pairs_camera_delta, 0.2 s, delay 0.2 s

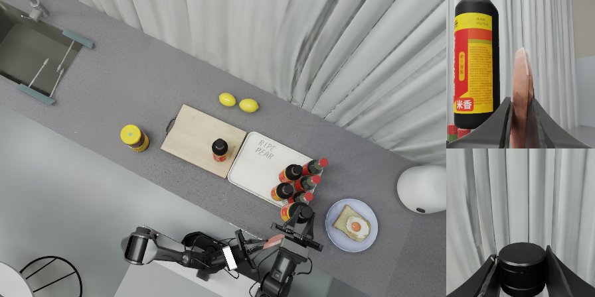R 227 179 882, 42 -90 14, 91 41 -8, 30. L 139 318 1056, 85 -41 -34, 40 91 -11, 10. Camera 1418, 0 -21 -98

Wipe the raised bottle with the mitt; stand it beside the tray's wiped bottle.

R: position x=+4 y=+1 z=+0 rotation rx=-0.2 ry=+0.6 rz=+1.2 grip=-30 | L: position x=+4 y=+0 z=+9 rotation rx=-0.4 ry=-0.7 rz=-0.7 grip=-10
